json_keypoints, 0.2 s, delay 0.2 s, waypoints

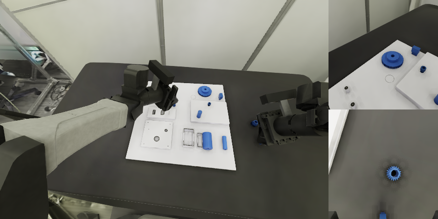R 388 -308 34, 37 8 -93, 25 -97 2, 39. L 526 27 76, 60 -68 -42, -75 -66 0, 43. Camera 191 13 515, 54 8 -84, 8 -100 -4
{"right": {"points": [343.7, -317.0, 144.9, 380.7, -279.2, 33.3, 395.7, -336.0, 34.5]}, "left": {"points": [453.5, 108.6, 125.9, 502.2, 6.1, 75.7, 549.3, 47.6, 76.0]}}

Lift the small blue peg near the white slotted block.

{"right": {"points": [347.9, -302.5, 192.3, 396.8, -265.4, 85.1, 411.9, -321.7, 88.4]}, "left": {"points": [462.4, 105.3, 86.7, 511.1, 3.2, 36.3, 557.3, 43.9, 36.0]}}
